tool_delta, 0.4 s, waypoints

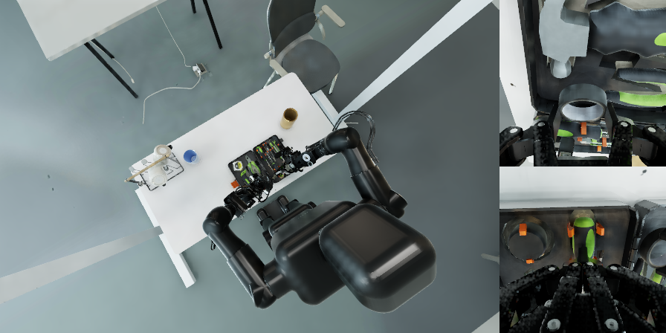R 171 1133 146, -19 98 -1, -82 -17 -54, 0. L 80 1134 90, 38 85 37, -70 0 71, 51. Camera 1180, -1 99 15, 100 1 0

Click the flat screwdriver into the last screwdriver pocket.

R503499500501501500500 L501500502499501500481
